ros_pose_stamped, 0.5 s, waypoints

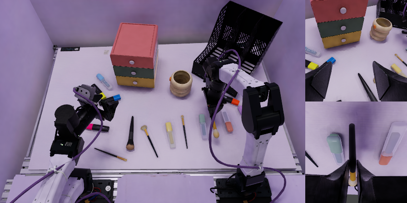R 301 -216 54, -7 3 -100, 6 -100 -3, 12. L 280 205 219, 87 -49 -7, -49 -87 12, 73. Camera -184 20 942, 53 2 -85, -1 -100 -3
right_pose: {position: {x: 0.3012, y: -0.2163, z: 0.0545}, orientation: {x: -0.999, y: -0.030, z: 0.036, w: 0.014}}
right_gripper: {position: 0.0120}
left_pose: {position: {x: 0.2803, y: 0.2049, z: 0.2190}, orientation: {x: 0.716, y: -0.146, z: 0.649, w: 0.213}}
left_gripper: {position: 0.0732}

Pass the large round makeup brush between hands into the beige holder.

right_pose: {position: {x: 0.2842, y: -0.1452, z: 0.1487}, orientation: {x: -0.928, y: 0.238, z: 0.156, w: 0.240}}
right_gripper: {position: 0.0000}
left_pose: {position: {x: 0.2486, y: 0.0744, z: 0.2298}, orientation: {x: 0.521, y: -0.375, z: 0.706, w: 0.299}}
left_gripper: {position: 0.0543}
